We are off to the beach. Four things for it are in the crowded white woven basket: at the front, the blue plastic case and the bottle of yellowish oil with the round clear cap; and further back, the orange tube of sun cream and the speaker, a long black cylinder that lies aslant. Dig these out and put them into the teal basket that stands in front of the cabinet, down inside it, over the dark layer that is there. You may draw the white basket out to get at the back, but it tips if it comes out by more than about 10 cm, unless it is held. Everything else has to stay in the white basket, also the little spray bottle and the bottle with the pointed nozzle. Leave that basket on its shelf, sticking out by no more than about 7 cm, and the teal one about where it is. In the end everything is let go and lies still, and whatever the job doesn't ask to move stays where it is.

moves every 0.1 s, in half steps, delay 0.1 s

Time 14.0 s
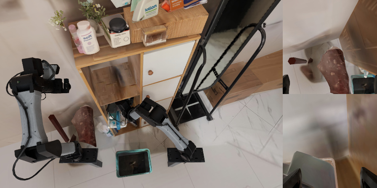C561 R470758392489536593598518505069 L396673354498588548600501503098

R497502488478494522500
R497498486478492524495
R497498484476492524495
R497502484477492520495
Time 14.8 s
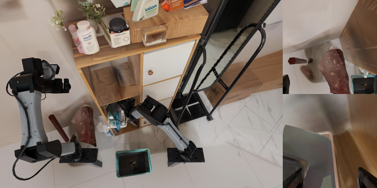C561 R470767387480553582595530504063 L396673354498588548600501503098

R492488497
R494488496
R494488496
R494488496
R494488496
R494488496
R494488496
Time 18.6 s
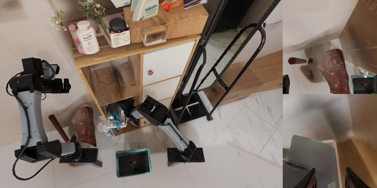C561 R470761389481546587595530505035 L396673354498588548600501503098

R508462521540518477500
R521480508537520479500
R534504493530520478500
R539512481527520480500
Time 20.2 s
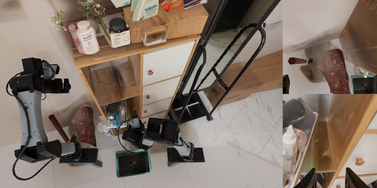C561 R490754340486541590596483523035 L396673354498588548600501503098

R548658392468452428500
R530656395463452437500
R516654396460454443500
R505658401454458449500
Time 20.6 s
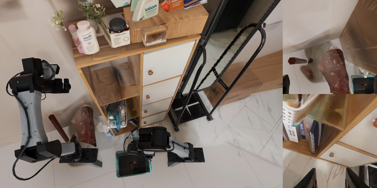C561 R497776322483561577577459549035 L396673354498588548600501503098

R490660400450460456500
R490664398447458460500
R496666396445454460500
R504666393445448460500
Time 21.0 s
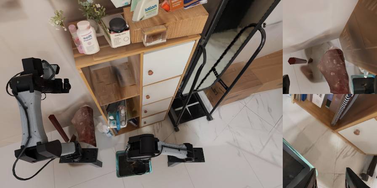C561 R495799308484581556556460573035 L396673354498588548600501503098

R508666391445442460500
R514662389443434462500
R519660386443428464500
R526642396450430470500
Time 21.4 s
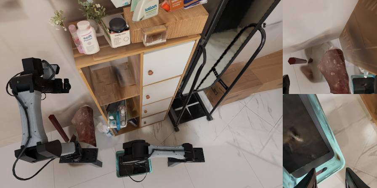C561 R492823293486595528528476593035 L396673354498588548600501503098

R529626402454434473500
R532596421462446479500
R531574439471456484500
R519544464481472491500
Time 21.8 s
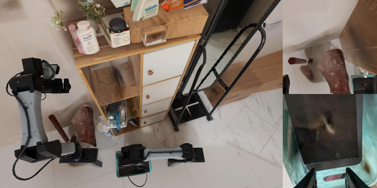C561 R491840281490599505499495600035 L396673354498588548600501503098

R509522483490486497500
R511516491494492496500
R518518495496494494500
R517518493498496494500
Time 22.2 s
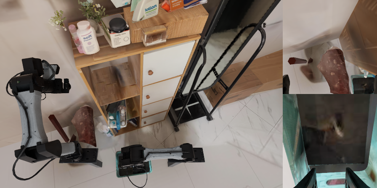C561 R491841279490600501492499600035 L396673354498588548600501503098

R517516493498496494500
R518518495498496494500
R516516495498496494500
R516516495498496494500
R516516495498496496500
R514516495
R518518495498496494500
R518518495498496494500
R518516495498496494500
R518516495498496494500
R530536494497494488500
R539556491498494480500
R551586488498492472500
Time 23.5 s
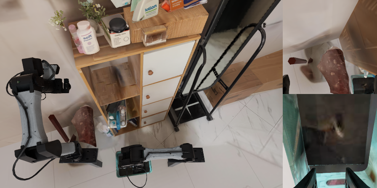C561 R490842279492600501492499600035 L396673354498588548600501503098

R567608487497492464500
R569612489497492464500
R561606489498492468500
R547592488496492478500
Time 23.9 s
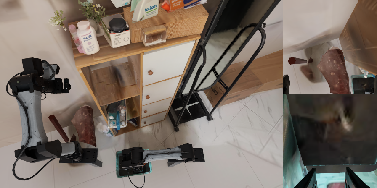C561 R496856278508600501490500600035 L396673354498588548600501503098

R537582489497492486500
R537570491495494490500
R542562493495494490500
R544546493495496490500
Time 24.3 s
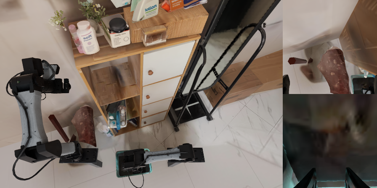C561 R495866278512599502489500599035 L396673354498588548600501503098

R544532495497496490500
R526516498498498494521
R510508503500500498521
R510508503500500498512
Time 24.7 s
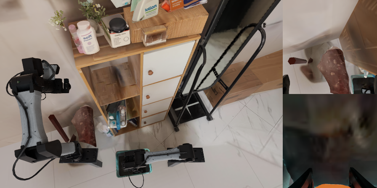C561 R496868278513599501489500599049 L396673354498588548600501503098

R512510501
R512510499
R512510499
R512510499
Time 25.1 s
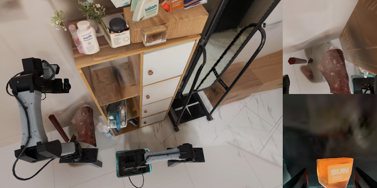C561 R496868278513599501489500599055 L396673354498588548600501503098

R512510499
R512510497
R512510499
R512510499
R512510499
R512510499
R512510497
R512510497
R514508499
R516510499
R516510499
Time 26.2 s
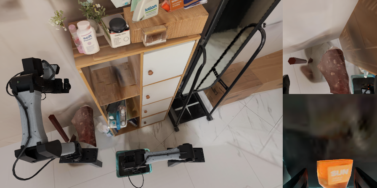C561 R495868278512599501489500599055 L396673354498588548600501503098

R498482498500500500500
R482454495498500504500
R478422496497500512500
R462400495494500525500
R471374510492494531500
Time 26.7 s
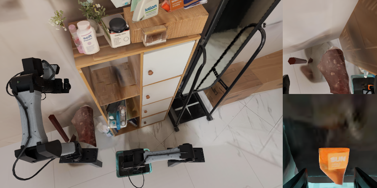C561 R494860278508600501489500599055 L396673354498588548600501503098

R492360527490488531500
R516354555492482523500
R526356574493474515500
R526356580491468517500
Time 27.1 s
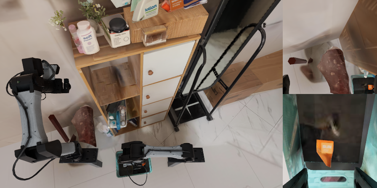C561 R492836284491600498486501599055 L396673354498588548600501503098

R518354579490464525500
R512360579489464545500
R508366580491466563500
R510368579501470570495
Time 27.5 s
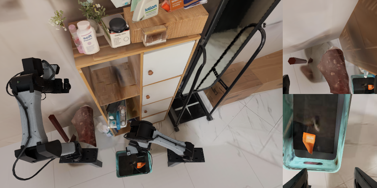C561 R493814298477597495479500598055 L396673354498588548600501503098

R508366576510472573495
R501360570518472575500
R495358571522474577500
R479358570522478575500
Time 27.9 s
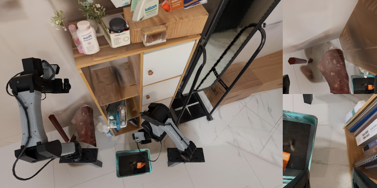C561 R493788320436577502478479595050 L396673354498588548600501503098

R467360567520480573500
R441386543511480561500
R424410524500480550500
R430450507490482533500
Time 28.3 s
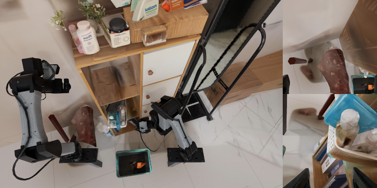C561 R487767335412547508485458589050 L396673354498588548600501503098

R447482494484488521500
R475494490487494509500
R494500494490500503500
R500502496492500501500
